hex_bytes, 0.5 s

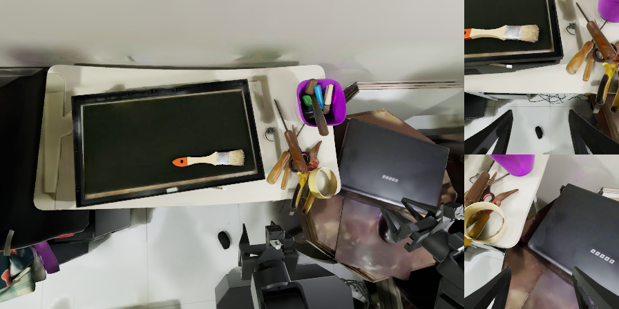R 458 567 -12, -30 65 70, 94 10 31, 64. L 108 529 -55, -6 71 70, 100 0 8, 58. Camera 768, 9 98 19, 100 -10 0

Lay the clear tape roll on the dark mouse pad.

999576B3FA7F3F87B2A5A9078828387FE6478038AA
